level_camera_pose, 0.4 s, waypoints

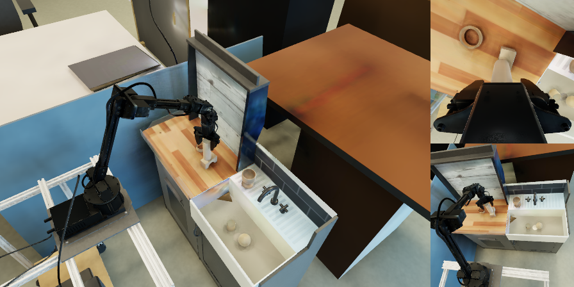R -27 761 714, 0 100 -1, 86 -1 -51, 48. Camera 963, 0 73 68, 100 0 0
R493690429500600499586499449048

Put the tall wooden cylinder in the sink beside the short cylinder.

R494688429502600501586499449022
